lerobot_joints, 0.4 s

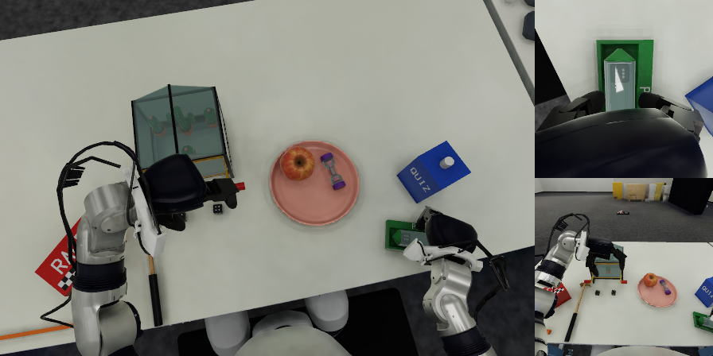R joints 28 -53 0 -22 -40 41 17, 218 -325 27, 7 15 -99, 95 -32 2, 38, tips -20 60 131, -21 104 125, -47 35 52. L joints -55 40 -29 31 -10 -43 -62, 307 84 214, -31 -23 -92, 18 -97 18, 75, tips 23 39 134, 24 122 133, 49 36 55. Camera 181 6 755, 30 -5 -95, -18 -98 0
{"right_j1.pos": 28.2, "right_j2.pos": -52.8, "right_j3.pos": 0.3, "right_j4.pos": -21.6, "right_j5.pos": -39.8, "right_j6.pos": 41.1, "right_j7.pos": 17.2, "right_grip.pos": 39, "right_thumb_x.pos": -20.1, "right_thumb_y.pos": 60.0, "right_thumb_z.pos": 131.4, "right_index_x.pos": -21.3, "right_index_y.pos": 103.6, "right_index_z.pos": 125.2, "right_middle_x.pos": -47.4, "right_middle_y.pos": 34.8, "right_middle_z.pos": 52.2, "left_j1.pos": -55.4, "left_j2.pos": 40.0, "left_j3.pos": -29.2, "left_j4.pos": 30.6, "left_j5.pos": -10.4, "left_j6.pos": -43.2, "left_j7.pos": -62.0, "left_grip.pos": 77, "left_thumb_x.pos": 23.0, "left_thumb_y.pos": 38.6, "left_thumb_z.pos": 133.7, "left_index_x.pos": 23.6, "left_index_y.pos": 121.6, "left_index_z.pos": 132.7, "left_middle_x.pos": 49.1, "left_middle_y.pos": 36.2, "left_middle_z.pos": 55.3}

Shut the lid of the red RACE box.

{"right_j1.pos": 28.2, "right_j2.pos": -52.8, "right_j3.pos": 0.4, "right_j4.pos": -21.5, "right_j5.pos": -39.6, "right_j6.pos": 40.9, "right_j7.pos": 17.5, "right_grip.pos": 43, "right_thumb_x.pos": -20.1, "right_thumb_y.pos": 60.8, "right_thumb_z.pos": 131.3, "right_index_x.pos": -21.2, "right_index_y.pos": 103.3, "right_index_z.pos": 125.1, "right_middle_x.pos": -47.4, "right_middle_y.pos": 34.8, "right_middle_z.pos": 52.2, "left_j1.pos": -61.2, "left_j2.pos": 34.6, "left_j3.pos": -30.3, "left_j4.pos": 39.2, "left_j5.pos": -12.6, "left_j6.pos": -47.6, "left_j7.pos": -66.4, "left_grip.pos": 83, "left_thumb_x.pos": 22.9, "left_thumb_y.pos": 39.3, "left_thumb_z.pos": 133.7, "left_index_x.pos": 23.6, "left_index_y.pos": 121.6, "left_index_z.pos": 132.7, "left_middle_x.pos": 49.1, "left_middle_y.pos": 36.2, "left_middle_z.pos": 55.2}
